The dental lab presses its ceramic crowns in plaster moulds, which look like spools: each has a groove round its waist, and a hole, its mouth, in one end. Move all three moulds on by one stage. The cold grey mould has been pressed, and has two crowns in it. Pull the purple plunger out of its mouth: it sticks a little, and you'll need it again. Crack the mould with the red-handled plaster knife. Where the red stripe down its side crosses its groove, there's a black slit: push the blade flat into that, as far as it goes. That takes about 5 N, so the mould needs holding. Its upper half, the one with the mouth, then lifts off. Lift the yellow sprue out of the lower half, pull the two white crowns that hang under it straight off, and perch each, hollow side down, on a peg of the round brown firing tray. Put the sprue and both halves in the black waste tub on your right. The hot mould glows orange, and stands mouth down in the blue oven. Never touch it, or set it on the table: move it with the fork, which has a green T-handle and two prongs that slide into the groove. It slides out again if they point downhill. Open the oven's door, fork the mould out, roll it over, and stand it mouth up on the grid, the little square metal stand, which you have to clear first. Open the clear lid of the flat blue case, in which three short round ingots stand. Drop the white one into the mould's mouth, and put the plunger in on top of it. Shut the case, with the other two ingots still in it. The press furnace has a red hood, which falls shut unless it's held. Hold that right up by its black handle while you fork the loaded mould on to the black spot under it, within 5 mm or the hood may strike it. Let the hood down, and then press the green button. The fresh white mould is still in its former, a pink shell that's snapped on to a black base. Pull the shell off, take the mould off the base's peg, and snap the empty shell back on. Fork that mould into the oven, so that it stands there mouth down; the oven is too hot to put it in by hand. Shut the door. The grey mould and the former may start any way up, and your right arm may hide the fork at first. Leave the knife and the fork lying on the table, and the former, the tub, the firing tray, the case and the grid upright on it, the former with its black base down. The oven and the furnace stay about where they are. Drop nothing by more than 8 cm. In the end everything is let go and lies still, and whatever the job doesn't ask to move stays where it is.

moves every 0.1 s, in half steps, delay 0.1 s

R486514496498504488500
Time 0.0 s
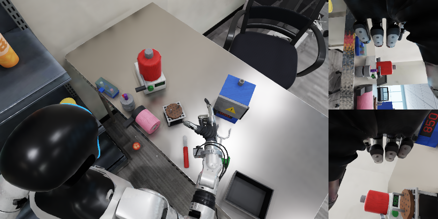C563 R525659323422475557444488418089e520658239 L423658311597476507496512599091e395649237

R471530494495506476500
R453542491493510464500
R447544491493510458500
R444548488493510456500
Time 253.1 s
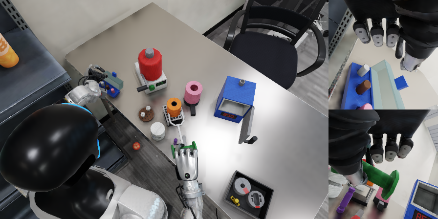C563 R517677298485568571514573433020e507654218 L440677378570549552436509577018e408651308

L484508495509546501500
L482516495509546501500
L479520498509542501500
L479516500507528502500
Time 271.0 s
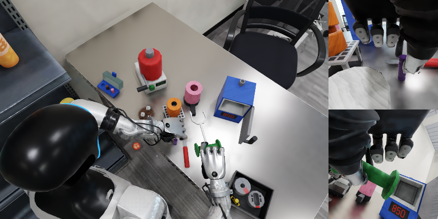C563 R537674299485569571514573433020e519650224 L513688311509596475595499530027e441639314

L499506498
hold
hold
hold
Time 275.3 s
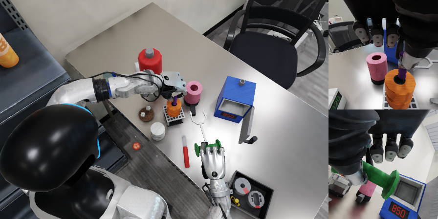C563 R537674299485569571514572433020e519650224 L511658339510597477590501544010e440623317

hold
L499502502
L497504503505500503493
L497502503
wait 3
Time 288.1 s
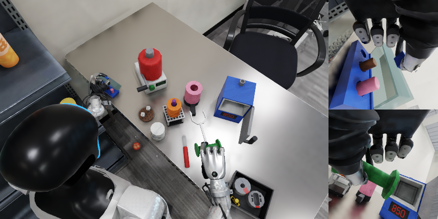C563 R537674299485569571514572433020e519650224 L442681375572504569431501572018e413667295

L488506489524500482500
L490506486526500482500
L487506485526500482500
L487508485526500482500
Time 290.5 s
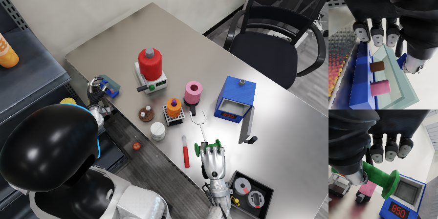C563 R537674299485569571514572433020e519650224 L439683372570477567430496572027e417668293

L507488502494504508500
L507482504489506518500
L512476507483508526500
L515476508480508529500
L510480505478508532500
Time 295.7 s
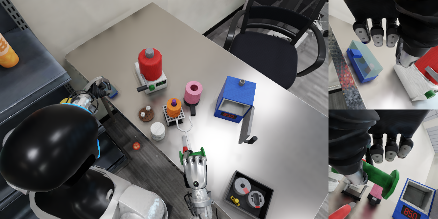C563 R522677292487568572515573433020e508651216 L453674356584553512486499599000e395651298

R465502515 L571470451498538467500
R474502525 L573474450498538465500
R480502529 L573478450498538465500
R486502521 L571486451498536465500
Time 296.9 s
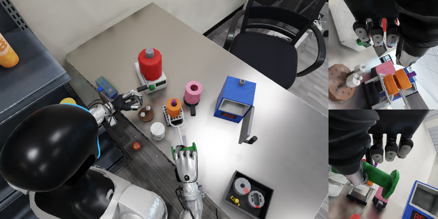C563 R517677297487568572515573433020e506653217 L483670337592508462539495592000e405662297

L543492464500524479500
L532494469500520485500
L529494472500518487500
L526492475500516487500
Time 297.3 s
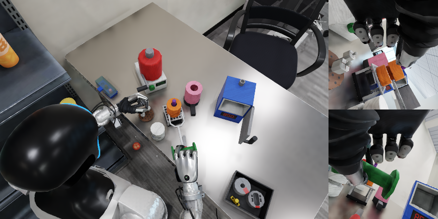C563 R517677297487568572515573433020e506653217 L488670334589500453546492588000e409664297

L526492475500514487500
L524492476500514487500
L524490476501514489500
L524490476501514489500
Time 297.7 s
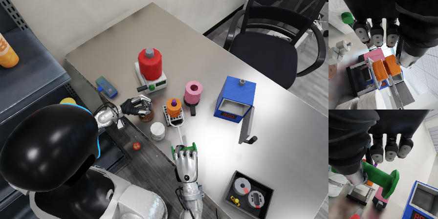C563 R517677297487568572515573433020e507653217 L491670332586496449550489586000e412665297

L520490477499512490500
Re508494500 L517490480500510492500
Re508494500 L512490484500508494500
L512490486501508496500
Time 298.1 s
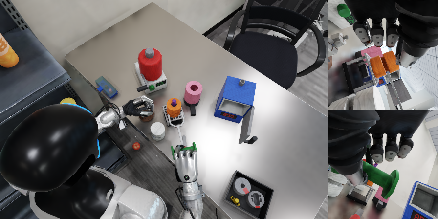C563 R517677297487569571516573433020e507653217 L492671331585494447552488585000e414665297

L512488484500508494500
L512488484500506494500
L509490487499504496500
L504494493
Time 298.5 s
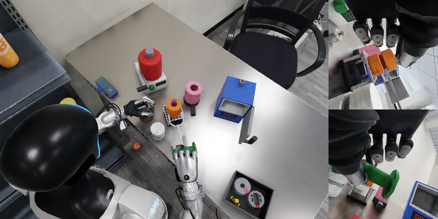C563 R517677297487568572515573433020e507652217 L493670330583493445554487583000e414665297

L503496495
hold
hold
hold
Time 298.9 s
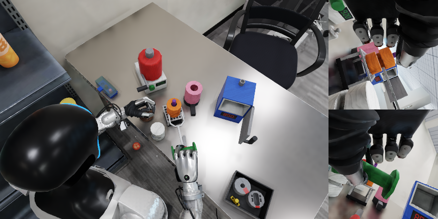C563 R517677297487568572515573433020e507652217 L493669329583493445554487583000e414665297

hold
R497502505
R497502511
R498502513
R496502516
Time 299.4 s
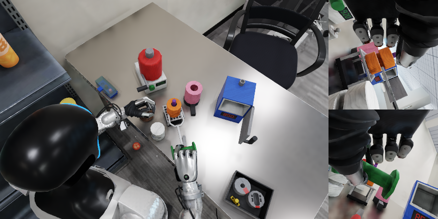C563 R517677298486568572515573433020e508653217 L493669329583493445554487583000e414665297

R496504516
R496504516
R496504516
R496504516
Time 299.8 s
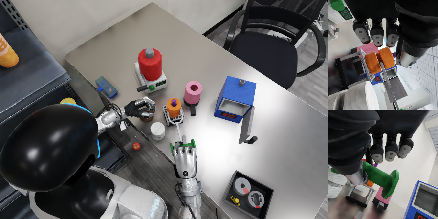C563 R516677300486568572515573433020e508654219 L493669329583493445554487583000e414665297

R497504518
R498504513
R498504507
R499502502
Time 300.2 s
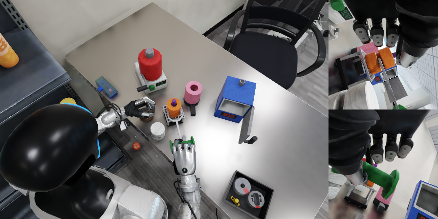C563 R516678302486568572515573433020e508655220 L493669329583493445554487583000e414665297

hold
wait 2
R498502515
R497500524
R496502522
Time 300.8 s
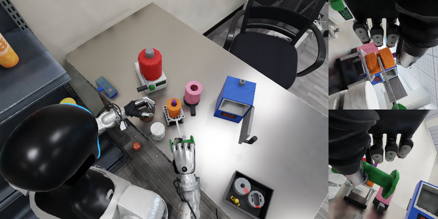C563 R516677305487568572515573433020e508656221 L493669329583493445554487583000e414665297

R496502516
R496502516
R497502518
R497502518
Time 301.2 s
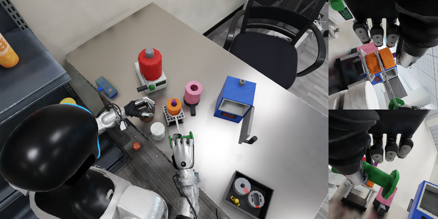C563 R515678307487569571515573433020e509658224 L493669329583493445554487583000e414665297

R497502511
R498502507
hold
R500496500509500501490
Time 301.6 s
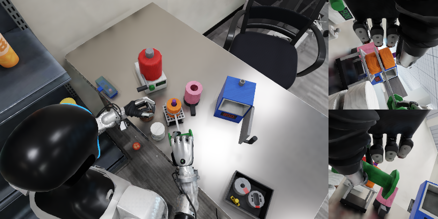C563 R515678309487569572515573433020e509659225 L493669329583493445554487583000e414665297

R500492500516500504490
R500492500515500502490
R501494502509498501490
R499492502506498500490e509496501
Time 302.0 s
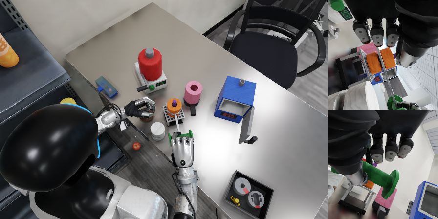C563 R515678308486565575514576437020e508659225 L493669329583493445554487583000e414665297

R499492502
R499492502
R501492502
R501494502
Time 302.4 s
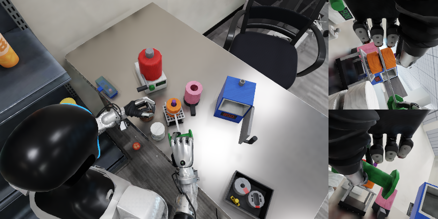C563 R515677309486564575515577438020e509659225 L493669329583493445554487583000e414665297

R501496502
hold
hold
hold
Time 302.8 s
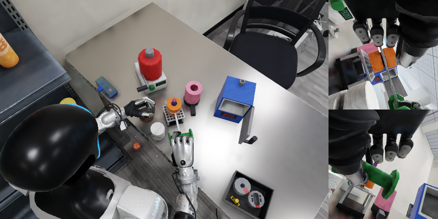C563 R515677309485563576514577438020e509659226 L493669329583493445554487583000e413665297

hold
L486500510496488501514
L475498520492476502509
L463494528489464504514
L460490533488460502509
L458490534488458502515
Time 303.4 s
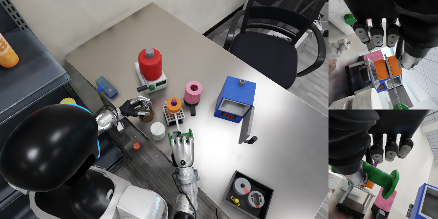C563 R515677309485563576514577438020e509659226 L487669333592492461539494592013e409665295

L457490536488456502512
L457490536489456504515
L454490535487456504510
L457494536487456504506
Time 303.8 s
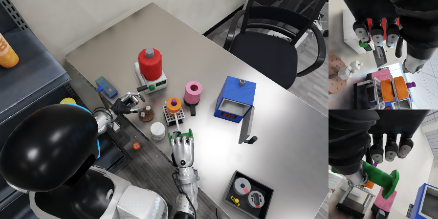C563 R515677309485563576514577438020e509659226 L480668339599492486514501599029e405665291

L459500538487456504500
L465510542487456506500
L469516543487456506500
L473526548487456506500
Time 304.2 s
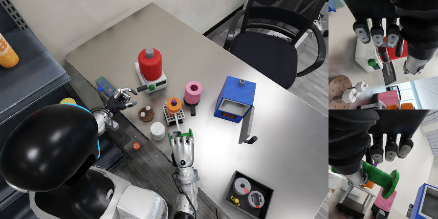C563 R515677309485563576514577438020e509659226 L474670345599494513488510599030e405666290

L479526548487460506500
L484522536491472505500
L491522532493476504500
L497518530495480504500
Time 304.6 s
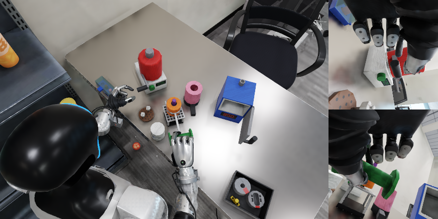C563 R515677309485563576514577438020e509659226 L471673352595497531469516594030e410668291

L501518531495480504500
L498514521497486505500
L504510513499492504500
L510504512
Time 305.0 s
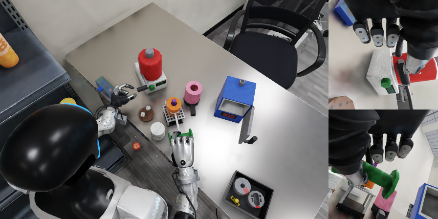C563 R515677309485563576514577438020e509659226 L472675355592499539461519590030e414669292

L516502510
L517502507
L517502507
L514500506
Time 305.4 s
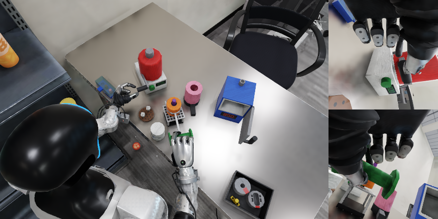C563 R515677309485563576514577438020e509659226 L474676357592499540461519590030e417669293

L509500503
L504498501
L502496501
L504496501
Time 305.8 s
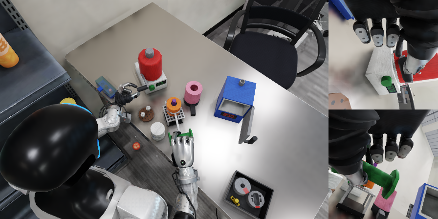C563 R515677309485563576514577438020e509659226 L475676357592500540461519590030e418669293

L504496499
L502498499
hold
hold
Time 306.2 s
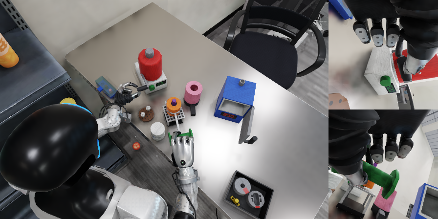C563 R515677309485563576514577438020e509659226 L475676357592500540461517590030e418668294

L507500504
L514500506
L517502507
L514504506
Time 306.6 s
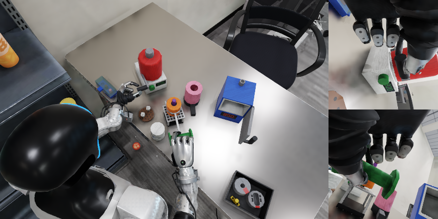C563 R515677309485563576514577438020e509659226 L477675358592499540461517590030e420668294

L512504507
L515504508
L512504507
L507504504
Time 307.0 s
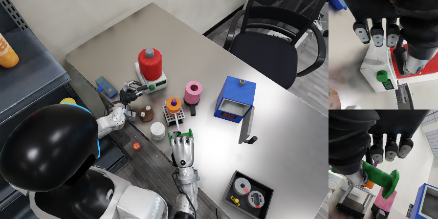C563 R515677309485563576514577438020e509659226 L480675359592499540461517590030e422668295

hold
hold
hold
L502500499500502500478
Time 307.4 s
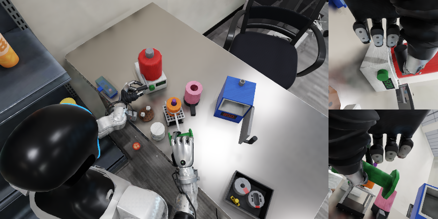C563 R515677309485563576514577438020e509659226 L480676359592500540461517590030e423668296

L500500500500502500478
L500500500500502500490
L500500500500500500495
L498500501500500500495
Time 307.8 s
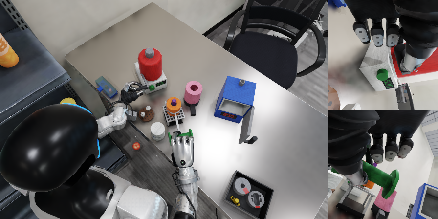C563 R515677309485563576514577438020e509659226 L480676359592500540461517590018e423668296

L500500500500500500495
L500500500500500500504
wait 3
L499480502
L497460503
L496442507
L495434512
L491434517
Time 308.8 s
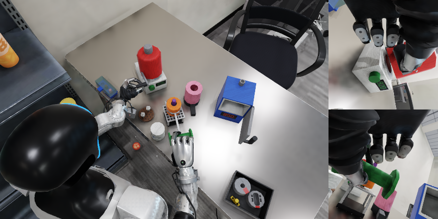C563 R515677309485563576514577438020e509659226 L480669360592501539461517591018e422666298

L489434520
L487436527
L486438529
L483442534
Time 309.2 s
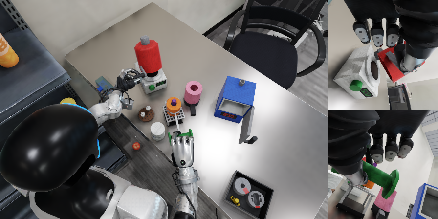C563 R515677309485563576514577438020e509659226 L478658364592501539461516591018e422662303

L480448537
L479452540
L480456544
L480460544
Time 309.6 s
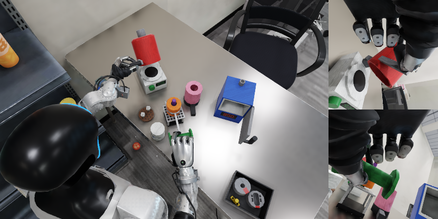C563 R515677309485563576514577438020e509659226 L475649370592500539461516591018e422657308

L478464544
L484478530
L490490516
L495496506
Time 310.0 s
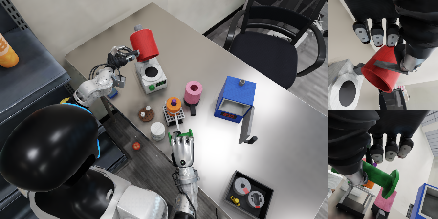C563 R515677309485563576514577438020e509659226 L473645375592501539461517591018e422653311

L497498505
L497498505
L497498503
hold
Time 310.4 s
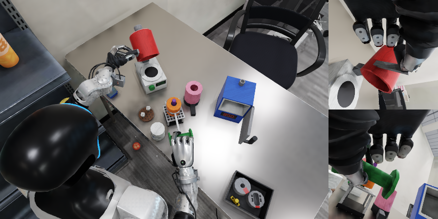C563 R515677309485563576514577438020e509659226 L473645376592500539461517591018e422653311

hold
hold
R500492500
R500482500
R492476521500496500490
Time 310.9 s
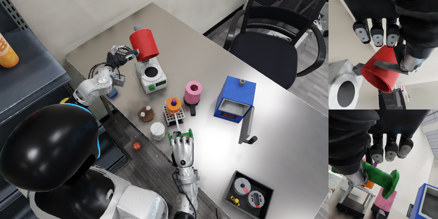C563 R515676309486564576515577438020e510659227 L473645376592500539461517591018e422653311

R484474545500494500490
R476482566500488500490
R470492572498486501490
R472502567496486501490
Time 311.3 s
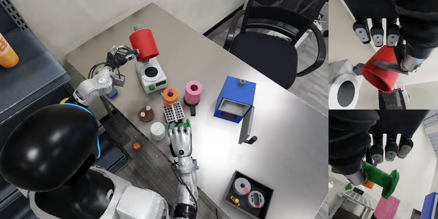C563 R511671319481562576519578441020e512661233 L473645376592500539461518591018e422653311

R474508566494488502490
R473508569494488502490
R474506565494488502490
R474508566494490502490
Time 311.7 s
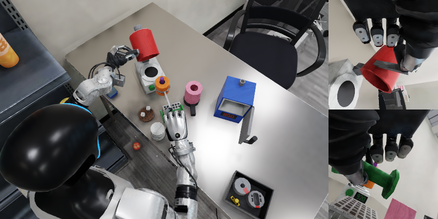C563 R507671332476563574524578442020e514664245 L473645376592500539461518591017e422653311

R471508570494492500490
R479508548496494501490
R481508541496498499490
R482506543496498499490
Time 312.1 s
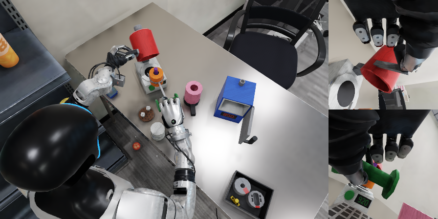C563 R503673340473565571526576440020e514664255 L473645376592500539461518591017e422653311

R483498539
R487500533
R487500531498500499490
R484496536
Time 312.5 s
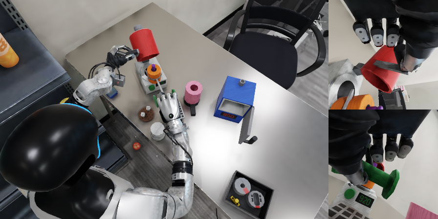C563 R501673347472566570527575439020e513664260 L473645376592500539461518591017e422653311

R489496526
R490498522
R489494520e504492520
R488492522e505490522
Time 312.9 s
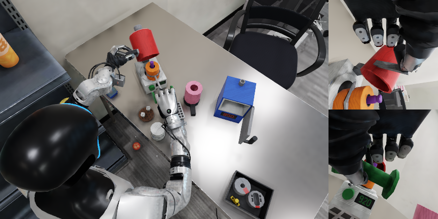C563 R499674350473567569527574439020e513663264 L473645376592500539461518591017e422653311

R489492520500500500490
R490492522
R492492521
R493492517
